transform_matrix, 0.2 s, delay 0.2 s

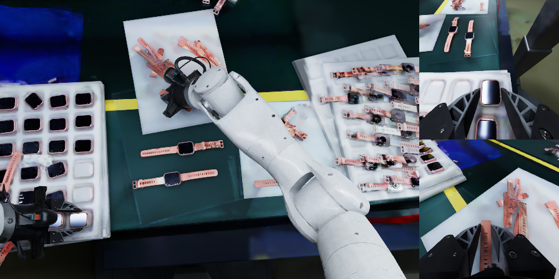R 528 51 26, 36 53 -77, 82 -57 0, 18. L 193 267 65, 3 -58 -82, -100 -6 1, 36. Camera 143 4 851, 29 -7 -95, -5 -100 6
right matrix: 0.439 0.821 0.365 0.528 0.628 -0.571 0.529 0.051 0.643 -0.003 -0.766 0.026; gripper: 0.018
left matrix: 0.049 -0.998 0.028 0.193 -0.814 -0.056 -0.578 0.267 0.578 0.006 -0.816 0.065; gripper: 0.036

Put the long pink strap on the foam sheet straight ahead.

right matrix: 0.440 0.820 0.366 0.529 0.627 -0.572 0.528 0.053 0.643 -0.002 -0.766 0.026; gripper: 0.000
left matrix: 0.049 -0.998 0.028 0.193 -0.814 -0.056 -0.578 0.267 0.578 0.005 -0.816 0.065; gripper: 0.000
